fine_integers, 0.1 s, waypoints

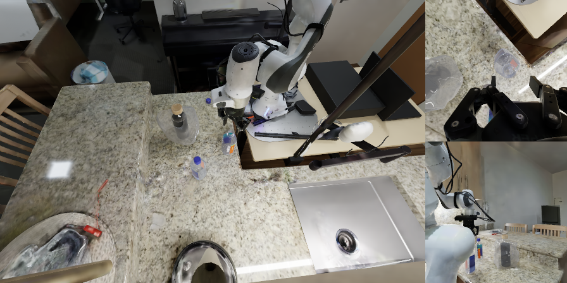R 278 -280 218, -1 0 -100, 71 70 0, 64. Camera 683 -424 823, -49 8 -87, 13 99 1
27754,-28000,21810,-12058,-28925,6,6370

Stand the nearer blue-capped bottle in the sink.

27689,-27901,18481,-12005,-28990,-37,6435
